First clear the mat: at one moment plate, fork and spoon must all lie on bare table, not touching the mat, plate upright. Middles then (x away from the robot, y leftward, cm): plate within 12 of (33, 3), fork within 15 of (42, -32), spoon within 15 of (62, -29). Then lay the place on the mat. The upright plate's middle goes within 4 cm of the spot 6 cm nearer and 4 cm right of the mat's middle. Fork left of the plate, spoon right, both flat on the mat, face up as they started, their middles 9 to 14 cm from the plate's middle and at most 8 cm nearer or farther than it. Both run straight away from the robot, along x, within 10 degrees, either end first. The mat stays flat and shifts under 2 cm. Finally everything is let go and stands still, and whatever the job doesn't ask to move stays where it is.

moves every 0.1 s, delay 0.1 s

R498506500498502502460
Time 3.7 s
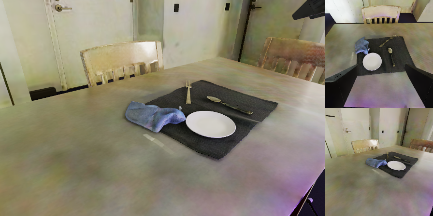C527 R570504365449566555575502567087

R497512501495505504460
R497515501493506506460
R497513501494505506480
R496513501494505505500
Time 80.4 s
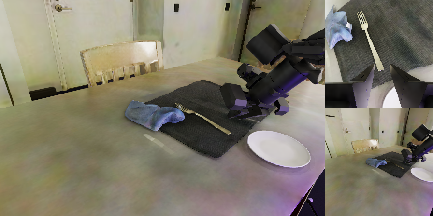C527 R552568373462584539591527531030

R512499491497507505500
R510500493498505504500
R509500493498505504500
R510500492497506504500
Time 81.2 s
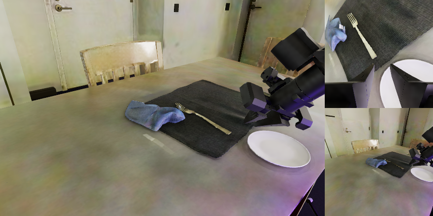C527 R560568366459582540591539512030

R510499492497506505500
R511500490497506505500
R512500490497507505500
R509500493498505504500
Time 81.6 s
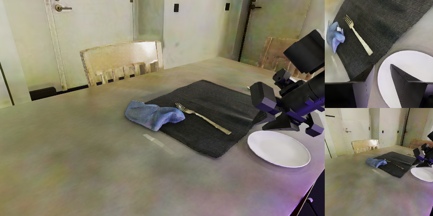C527 R565567362458581541589545503030

R509500493497505504500
R511501492497505504500
R511501490497506505500
R511500491497507505500
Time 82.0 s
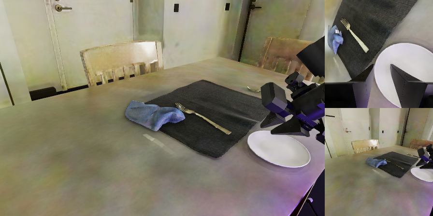C527 R569568359456580541586550495030

R508500493498505504500
R508500493498504504500
R510500492497505504500
R511500491496506505500
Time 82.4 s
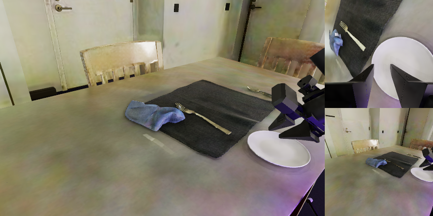C527 R572568356455579542583555486030

R511501490496507505500
R509501492497505504500
R509501493498505504500
R510501492497506505500
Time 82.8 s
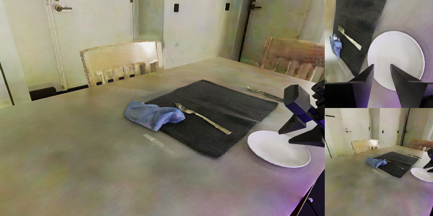C527 R576568353454578542578558478030

R511501491497506505500
R512501491497507505500
R509501493498505504500
R508500494498504504500
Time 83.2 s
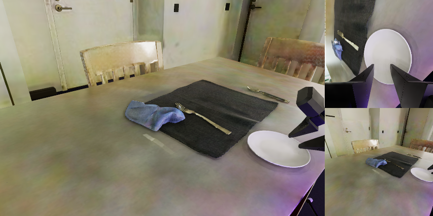C527 R580569349453577543572562468030

R509501493497505504500
R509501493497505504500
R508502493497505504500
R507501494498504504500
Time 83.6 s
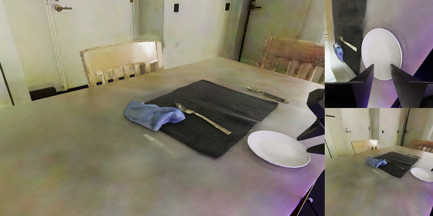C527 R584569346451576544566565461030

R507501495498504503500
R504500497
R503500497499501501500
R504500496499501502500
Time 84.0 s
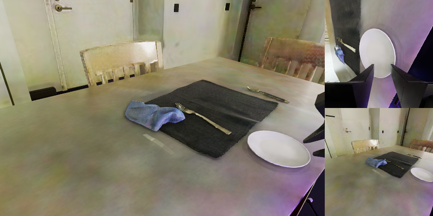C527 R585569345451575544562566458030

R505501496499502502500
R505501497
R504501497500502501500
R504501496
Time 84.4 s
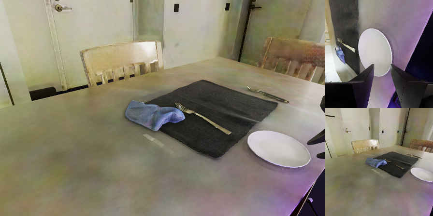C527 R587569343450575544560566456030

R504501497499501501500
R504500498499502501500
R504501498
R503501496499501501500
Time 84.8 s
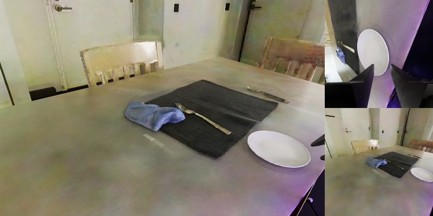C527 R588570342450575544558567453030

R504501497
R504500497499502501500
R503500497
R503501497499501502500
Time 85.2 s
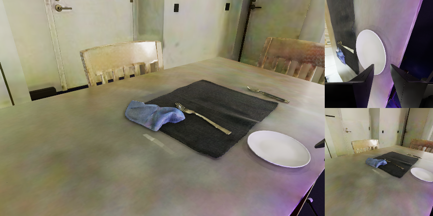C527 R590570341450574545556567451030

R503501499
hold
hold
hold
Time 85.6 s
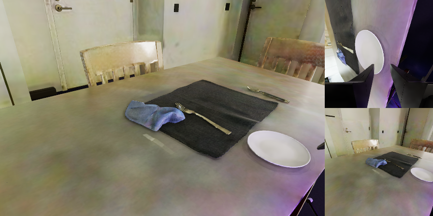C527 R590570340450574544555567450030

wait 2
R499501501
R498502502
R498503503
R498503503
R498503502
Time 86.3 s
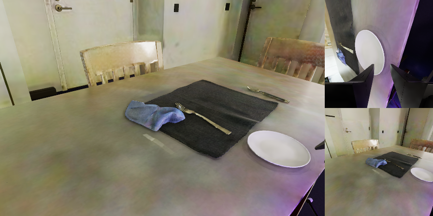C527 R590571341449574544555567451030

R498503502
R498503502
R498503503
R498504503
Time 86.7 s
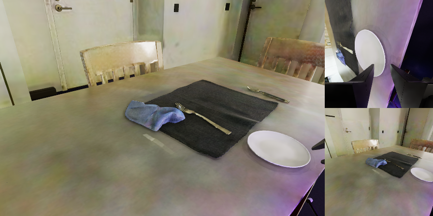C527 R589572342450574545555567451030

R498503503
R498503502
R498504502
R498503503
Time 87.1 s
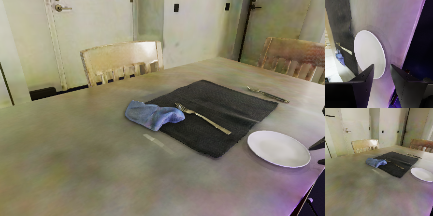C527 R588573343449574544555567451030

R498503502
R499503502
R498503502
R497503502
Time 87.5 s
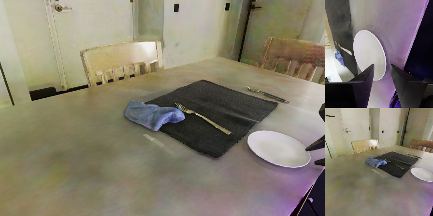C527 R587574344450574544555567451030

R497503502
R498504502
R499503502
R498501502
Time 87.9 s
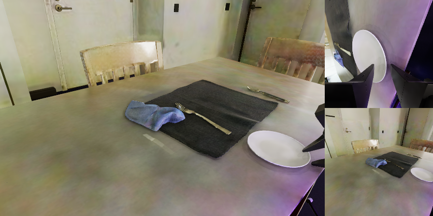C527 R586575345449574544555567451030

R497500503
R497500503
R497500502
R497500503
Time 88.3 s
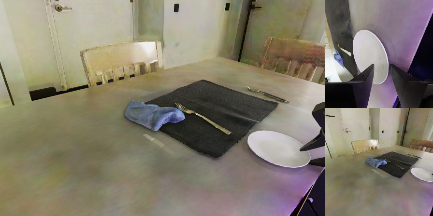C527 R586576345450574544556567451030

R498500502
R499500502
hold
hold
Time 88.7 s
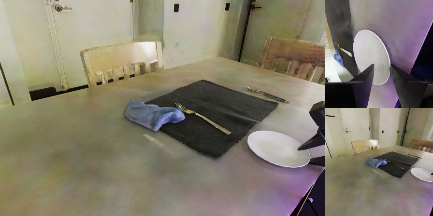C527 R585576346449574544555567451030

hold
hold
R501500500500501500470
R500499500500501500470
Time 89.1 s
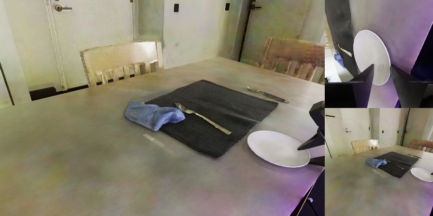C527 R585576346450574545555567451015

R500499500500500500485
R500500500500500500495
R500501500500500500495
R500500500500500500495
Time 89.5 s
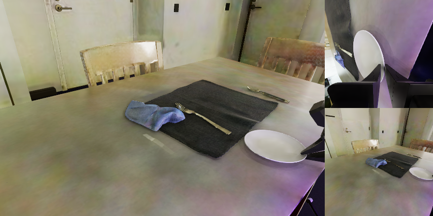C527 R585575346450574545555567451005

hold
hold
hold
hold
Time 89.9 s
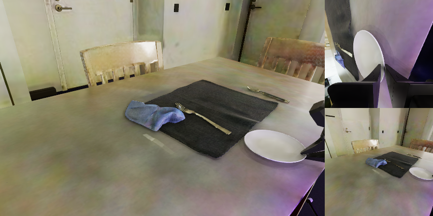C527 R585575346450574545555567450005

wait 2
R500485500
R500470499
R500455500
R499447501
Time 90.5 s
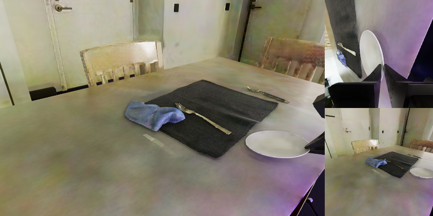C527 R585568346450575544555567450003

R494452515501502500497
R488460529501505500498
R489477529501505501498
R492491520
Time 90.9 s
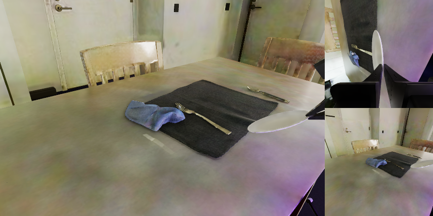C527 R582551354453574548553567448002

R495499514
R494498514500501500498
R493497514500502500498
R493497515
